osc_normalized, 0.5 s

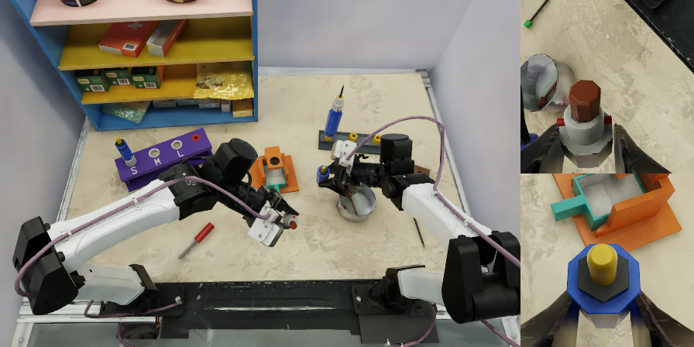R 279 -143 130, 32 86 -39, 95 -27 17, 30. L 123 -42 232, -29 -85 -45, -72 50 -48, 28. Camera -165 22 949, 49 0 -87, -1 -100 0

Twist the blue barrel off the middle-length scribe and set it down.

[0.316, 0.082, -0.151, 0.065, 0.076, -0.176, 1.00, 0.000, 0.000, 0.000, 0.000, 0.000, 0.000, 1.00]
